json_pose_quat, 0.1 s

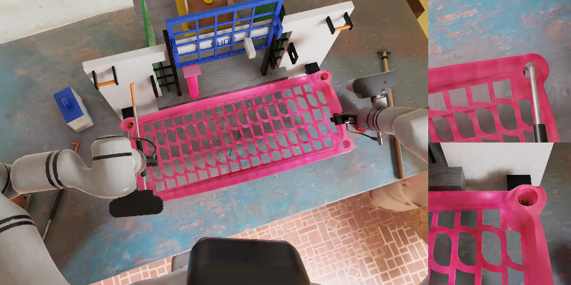R 466 -311 132, 40 12 -91, 29 -96 0, 16. L 301 211 198, 23 9 -97, -12 99 7, 13. Camera 117 27 992, 29 1 -96, 3 -100 0
{"right": {"position": [0.466, -0.311, 0.132], "rotation": [0.030, -0.966, -0.141, -0.213], "gripper": 0.016}, "left": {"position": [0.301, 0.211, 0.198], "rotation": [0.117, -0.055, 0.991, 0.040], "gripper": 0.013}}

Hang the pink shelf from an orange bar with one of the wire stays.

{"right": {"position": [0.469, -0.311, 0.139], "rotation": [0.024, -0.972, -0.143, -0.183], "gripper": 0.000}, "left": {"position": [0.302, 0.221, 0.213], "rotation": [0.125, -0.082, 0.988, 0.033], "gripper": 0.000}}
